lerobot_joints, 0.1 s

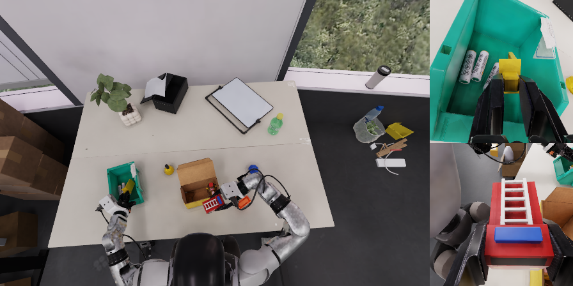R joints -69 -69 55 -7 63 10 77, 209 -35 202, -37 83 -42, 92 40 -3, 40. L joints 3 37 37 -11 -68 48 10, 282 346 70, 84 11 -52, 36 -85 39, 15. Camera 69 -32 1002, 43 -1 -90, -2 -100 0
{"right_j1.pos": -69.1, "right_j2.pos": -69.3, "right_j3.pos": 54.7, "right_j4.pos": -6.6, "right_j5.pos": 62.7, "right_j6.pos": 9.6, "right_j7.pos": 77.3, "right_grip.pos": 48, "left_j1.pos": 3.5, "left_j2.pos": 36.7, "left_j3.pos": 36.8, "left_j4.pos": -10.9, "left_j5.pos": -67.9, "left_j6.pos": 47.8, "left_j7.pos": 9.7, "left_grip.pos": 17}

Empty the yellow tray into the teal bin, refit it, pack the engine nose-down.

{"right_j1.pos": -69.1, "right_j2.pos": -69.3, "right_j3.pos": 54.7, "right_j4.pos": -6.6, "right_j5.pos": 62.7, "right_j6.pos": 9.6, "right_j7.pos": 77.3, "right_grip.pos": 0, "left_j1.pos": 4.6, "left_j2.pos": 37.6, "left_j3.pos": 40.2, "left_j4.pos": -14.1, "left_j5.pos": -72.3, "left_j6.pos": 51.4, "left_j7.pos": 12.8, "left_grip.pos": 0}
